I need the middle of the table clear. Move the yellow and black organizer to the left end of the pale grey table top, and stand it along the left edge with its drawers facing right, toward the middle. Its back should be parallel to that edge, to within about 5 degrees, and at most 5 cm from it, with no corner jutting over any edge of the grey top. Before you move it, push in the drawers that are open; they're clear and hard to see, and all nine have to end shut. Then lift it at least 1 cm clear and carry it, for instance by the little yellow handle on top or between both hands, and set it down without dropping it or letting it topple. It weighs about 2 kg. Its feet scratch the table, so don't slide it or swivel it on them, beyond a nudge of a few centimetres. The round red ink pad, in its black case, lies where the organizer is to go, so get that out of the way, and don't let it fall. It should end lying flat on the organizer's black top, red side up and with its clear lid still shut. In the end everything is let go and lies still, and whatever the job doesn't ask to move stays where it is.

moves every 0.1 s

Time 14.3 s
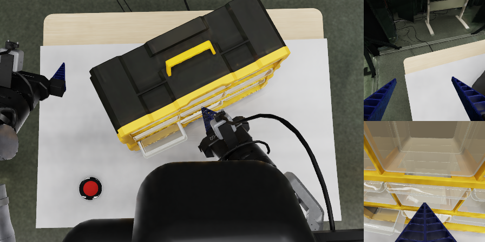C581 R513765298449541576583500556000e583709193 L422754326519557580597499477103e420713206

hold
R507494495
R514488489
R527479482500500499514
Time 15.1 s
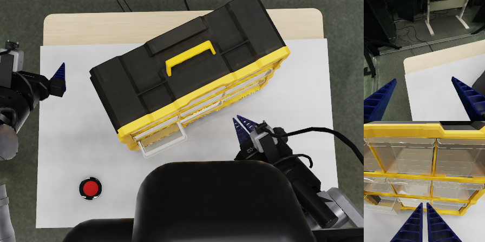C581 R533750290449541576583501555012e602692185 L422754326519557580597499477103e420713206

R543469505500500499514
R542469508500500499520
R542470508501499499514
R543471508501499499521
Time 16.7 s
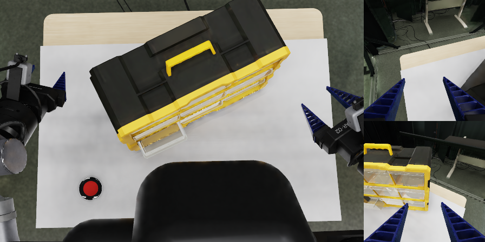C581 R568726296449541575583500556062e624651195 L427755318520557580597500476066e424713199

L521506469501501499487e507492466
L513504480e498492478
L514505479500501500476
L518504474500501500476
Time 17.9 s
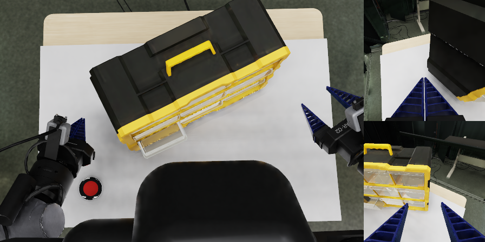C581 R568726296449541575583500556062e624651195 L446760290523554581596500473002e432701171

L522507468e501479477
L514505479
L515504479500501500500
L517503475
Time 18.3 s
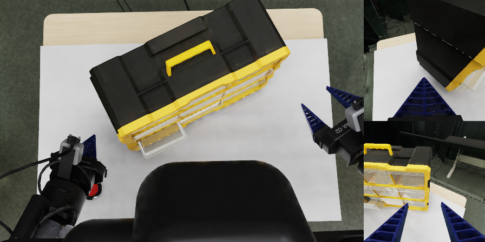C581 R568726296449541575583500556062e624651195 L452762280523554581596500472000e433695164

L522507467499502499500
L514504480
L514506480
L519507476501501500500
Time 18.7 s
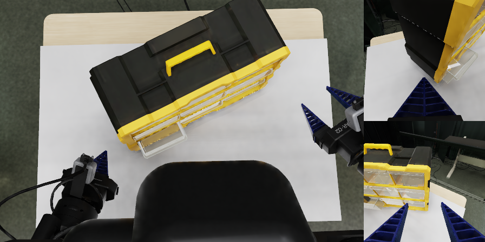C581 R568726296449541575583500556062e624651195 L459764271525553581596500471000e434689159

L524511469
L515508479
L517512487500502499500
L523518490502503499500
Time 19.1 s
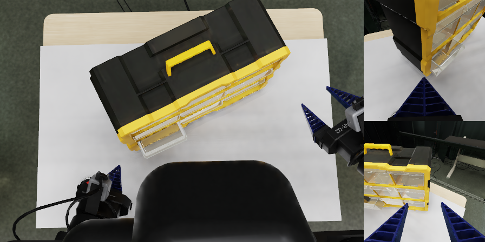C581 R568726296449541575583500556062e624651195 L467768264526552581595500469000e435687157

L530523487501504499500
L519514492
L517515500501502500500
L521521506503503500500
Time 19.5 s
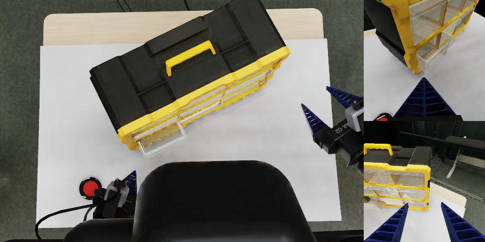C581 R568726296449541575583500556062e624651195 L475775262530550581594500466000e435692161

L527526505502504499500
L518517503501503500500
L516517507503502499500
L518522513505501498500
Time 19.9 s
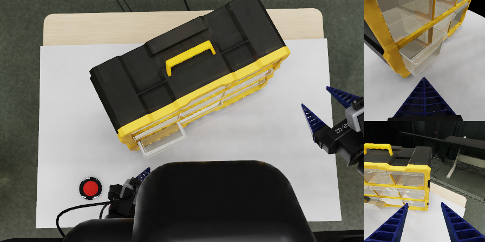C581 R568726296449541575583500556062e624651195 L483783265533547582593500463000e436700168

L520524513505502498500
L509514517508498497500
L498506519510495497500
L495503518509495497500
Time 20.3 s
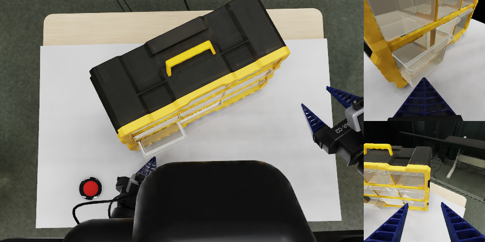C581 R568726296449541575583500556062e624651195 L485788272531535589594500467000e436708179

L498503509505498499500
L498502507504498499500
L497500509505497498500
L497500510505497499500
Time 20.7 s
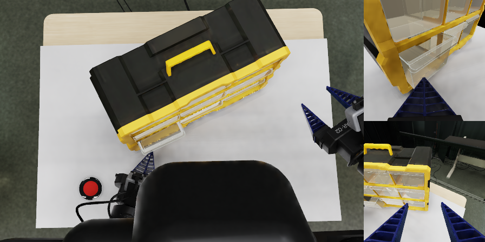C581 R568726296449541575583500556062e624651195 L483788276528528592596501471000e438711184

L498501508504498499500
L499501507503498499500e498506514
L498500507503498499500e497506514
L499499506504499499500
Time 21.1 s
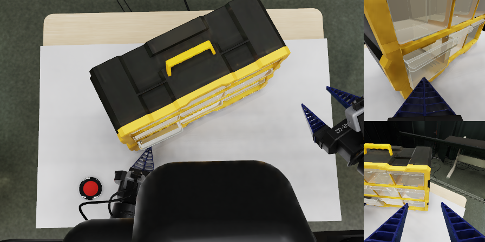C581 R568726296449541575583500556062e624651195 L482788278525523594597500475000e438714188

L498500505503499499500
L500501503
hold
hold
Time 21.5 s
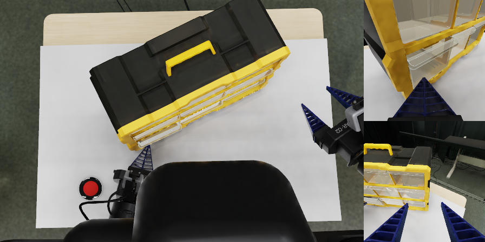C581 R568726296449541575583500556062e624651195 L481789279524521595597500475000e439715190

hold
L502499501
L500499503
L498500505
L498500505
L496500505
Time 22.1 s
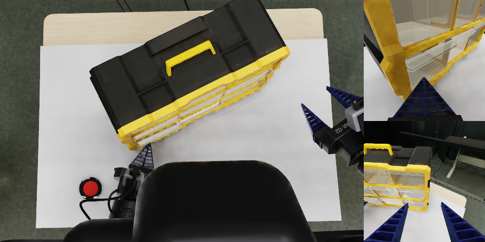C581 R568726296449541575583500556062e624651195 L482788281525521595597500475000e438715191

L495500506
L494500507
L495500507
L495500507e493502508
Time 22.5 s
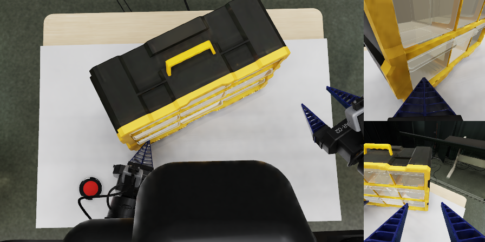C581 R568726296449541575583500556062e624651195 L481789283525521595597500475000e438715192

L500500500
L500500500
L500502499
L498501501
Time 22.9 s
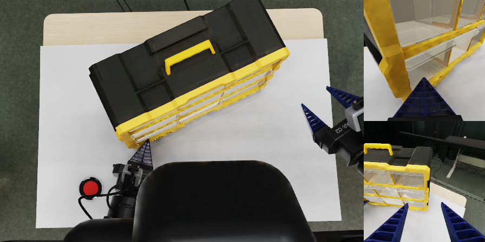C581 R568726296449541575583500556062e624651195 L481789283524521595597500475000e437715193

hold
hold
L496499489
L494497477
L491497467496500501514
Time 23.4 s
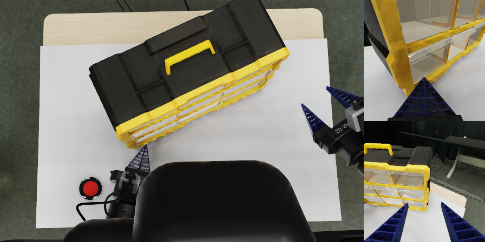C581 R568726296449541575583500556062e624651195 L479788277524522595597501475001e435713190

L488495466494501501508
L485494466494501501505
L491496479496500501500
L486497483491500503512
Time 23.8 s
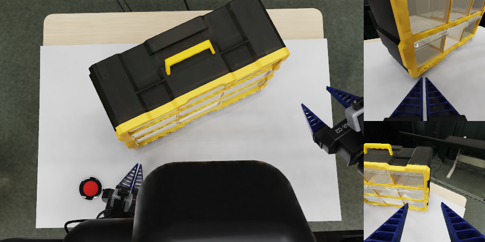C581 R568726296449541575583500556062e624651195 L475786266525530592596501473009e429707180

L477495481485502505513
L479495485490501503508
L482493490490501503514
L477496487484502506513
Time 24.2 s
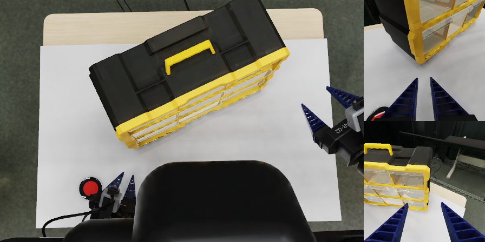C581 R568726296449541575583500556062e624651195 L467786259526549583595502469027e426697169

L469492486483501506520
L470491488483501506514
L469493488483501507520
L466493487483501507514e532493489
